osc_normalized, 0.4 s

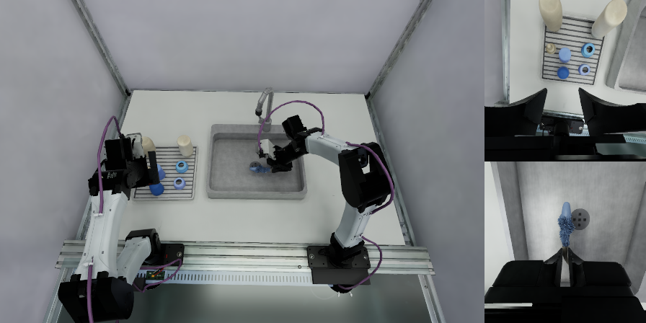R 314 -102 46, -1 61 -79, 100 3 1, 11. L 214 332 162, 61 9 -79, 17 -99 1, 69. Camera -169 15 931, 50 0 -86, 1 -100 1

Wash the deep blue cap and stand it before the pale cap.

[-0.001, 0.003, -0.004, -0.003, 0.007, -0.002, 1.00, 0.000, 0.000, 0.000, 0.004, 0.000, 0.001, -0.53]
